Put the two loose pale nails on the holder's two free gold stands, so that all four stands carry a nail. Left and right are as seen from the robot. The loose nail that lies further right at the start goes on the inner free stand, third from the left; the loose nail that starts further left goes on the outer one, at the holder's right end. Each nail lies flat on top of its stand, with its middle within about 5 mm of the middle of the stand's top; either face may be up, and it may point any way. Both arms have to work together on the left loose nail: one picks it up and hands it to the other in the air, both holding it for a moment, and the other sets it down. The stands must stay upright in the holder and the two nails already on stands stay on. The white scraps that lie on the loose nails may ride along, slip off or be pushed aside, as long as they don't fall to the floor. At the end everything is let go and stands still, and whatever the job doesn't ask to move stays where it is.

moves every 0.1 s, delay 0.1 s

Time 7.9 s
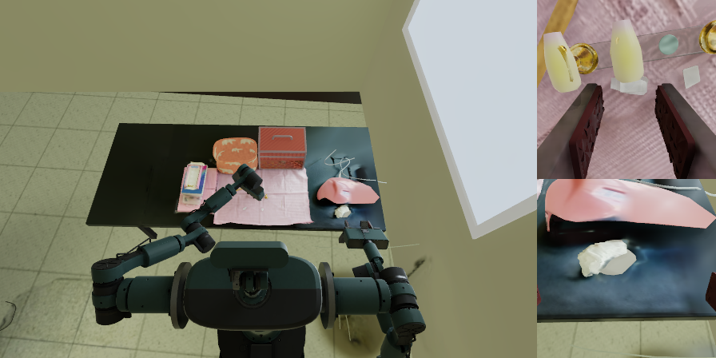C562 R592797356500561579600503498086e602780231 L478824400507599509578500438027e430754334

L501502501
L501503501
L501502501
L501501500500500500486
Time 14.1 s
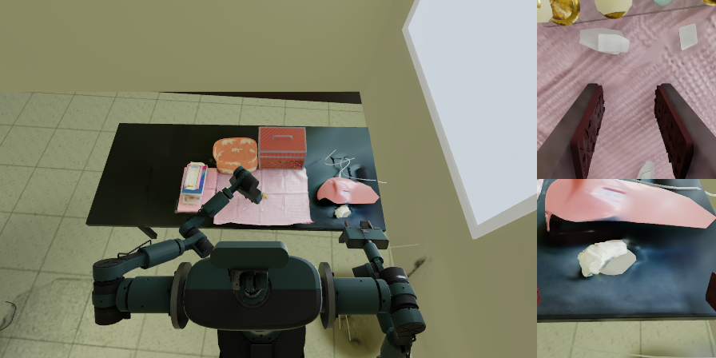C562 R592797356500561579600503498086e602780231 L476824395509599505579496439026e428759331

L500481500
L500489501
L500498501
hold
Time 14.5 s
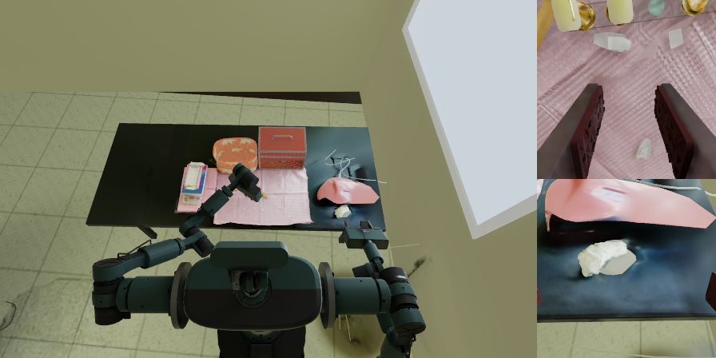C562 R592797356500561579600503498086e602780231 L475819396509599506579497439026e428758331

hold
L502501503500498501506
L502502505499496502506
L502500505500497501500
L501500505500497501500
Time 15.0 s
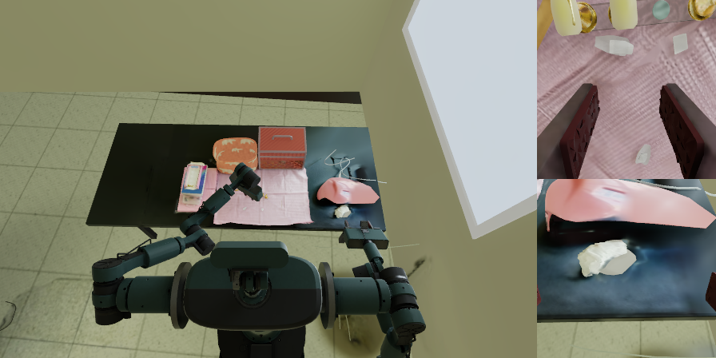C562 R592797356500561579600503498086e602780231 L476820396507600505581497442032e429756333

L501502504499496502500
L501501505500497502500
L501500504500498501500
L501501503
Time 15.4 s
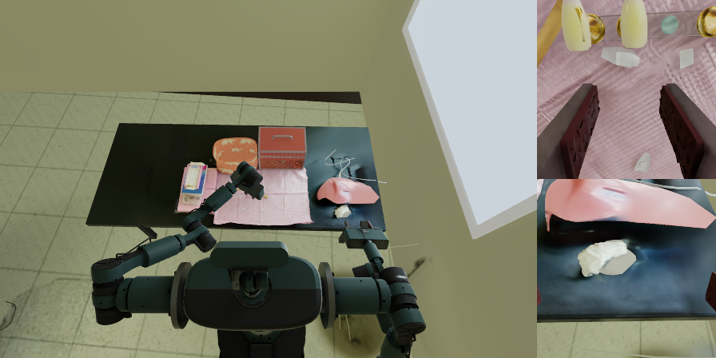C562 R592797356500561579600503498086e602780231 L476820398504600505584499446032e431752334

L501502504
L501502504500499501500
L501501503
L501501503500499500500
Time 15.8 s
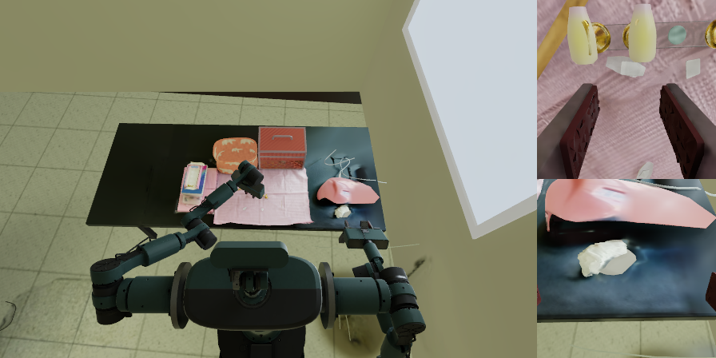C562 R592797356500561579600503498086e602780231 L476821400503600505585500447032e432749336

L501502502
L501502502
L501503503
L501503503
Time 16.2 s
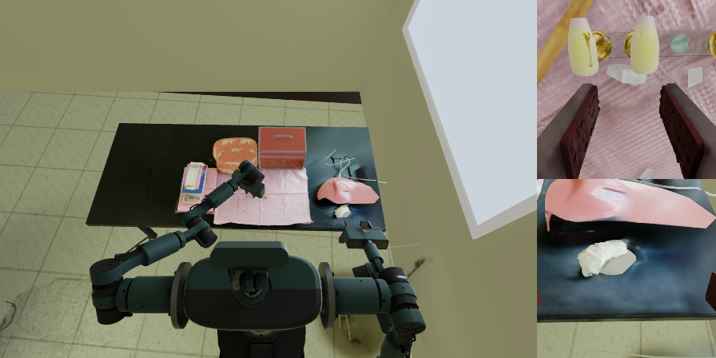C562 R592797356500561579600503498086e602780231 L477822400503600505585500448032e432747337

L501502502
hold
hold
hold
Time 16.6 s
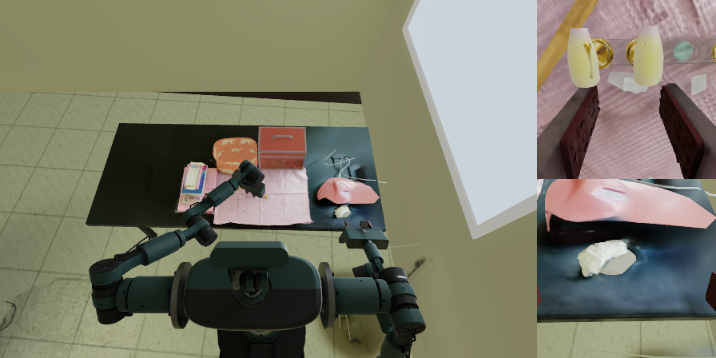C562 R592797356500561579600503498086e602780231 L477823401503600505585500448032e433745338

hold
L500501501
L500503501
L500502501
L500502501
L500503502
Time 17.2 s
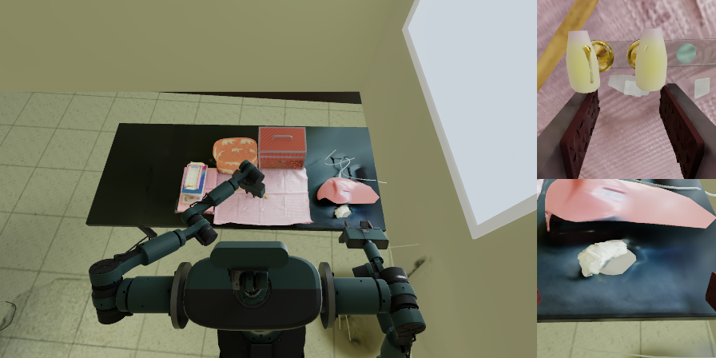C562 R592797356500561579600503498086e602780231 L477824401503600505585500448032e433744338

L500502501
L501502501
L501503502
L500502501
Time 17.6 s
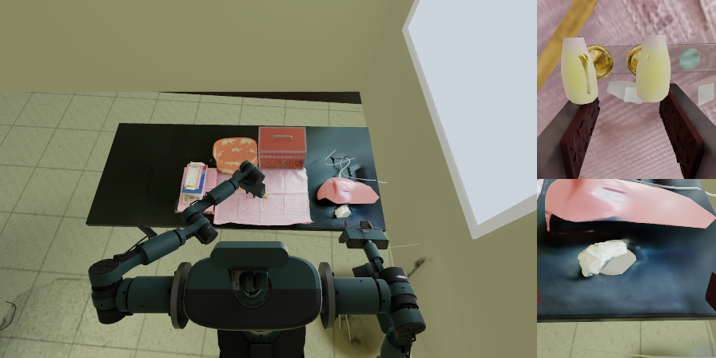C562 R592797356500561579600503498086e602780231 L477825402503600505585500448032e433742339

hold
hold
hold
hold
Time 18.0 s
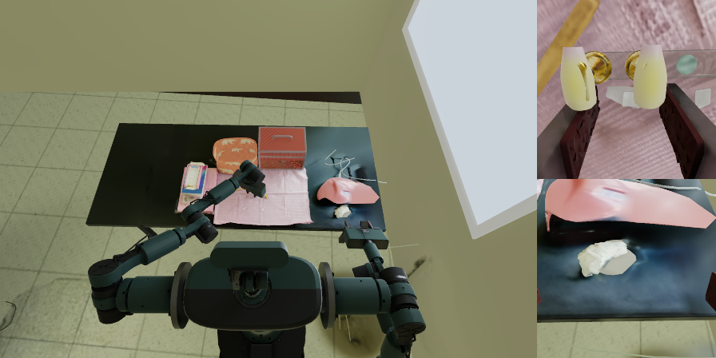C562 R592797356500561579600503498086e602780231 L478825402504600505585499448032e434741339

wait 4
L500500500500500500482
L500501500500500500482
L500501500500500500493
L500500500500500500495
